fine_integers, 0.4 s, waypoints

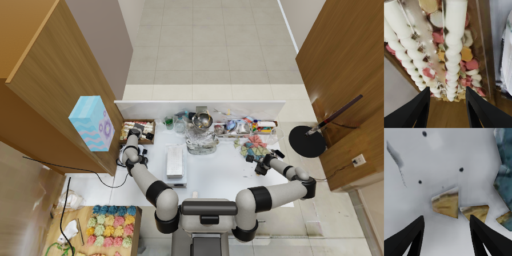R 332 -371 57, -1 1 -100, 89 -45 -1, 50. L 569 445 112, 39 24 -89, -90 32 -31, 39. Camera -111 47 1346, 50 2 -86, 1 -100 -1
33215,-37086,5689,-26726,-16358,18,4971,56933,44495,11204,-15989,21335,-554,3885

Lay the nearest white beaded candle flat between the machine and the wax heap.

33220,-37108,5696,-26727,-16357,19,5002,57993,44601,6763,-16068,21541,-412,3745
